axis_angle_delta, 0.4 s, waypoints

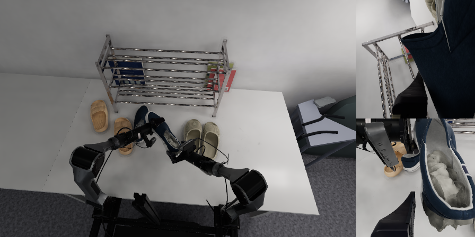R 279 -24 119, 55 70 -45, 69 -69 -23, 99. L 396 68 165, 64 -74 -23, 5 34 -94, 67. Camera -134 -47 1042, 54 2 -84, 6 -100 2

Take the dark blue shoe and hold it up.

right position: 0.9 1.3 -0.2; rotation: 0.45 -0.88 0.16 1.1; gripper: 9.9
left position: 0.0 0.0 0.0; rotation: 0.29 -0.14 -0.95 0.5; gripper: 2.7
